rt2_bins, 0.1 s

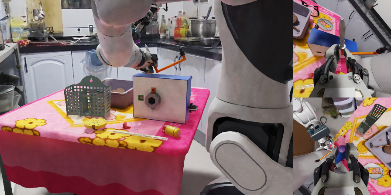R 473 -8 342, 7 70 -71, 81 -45 -37, 21. L 360 26 232, 2 -95 -32, -86 -18 48, 12. Camera -159 890 395, 52 -81 -28, -84 -54 0

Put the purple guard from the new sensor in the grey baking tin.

0 133 122 121 125 127 122 255 128 128 128 128 128 128 255
